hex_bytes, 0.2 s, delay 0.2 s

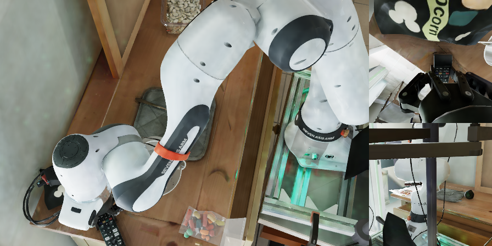R -195 1102 341, 4 100 -7, 88 0 48, 42. Camera 1122, 0 87 49, 100 0 0

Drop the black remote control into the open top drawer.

7A880670C7F5812813FAD
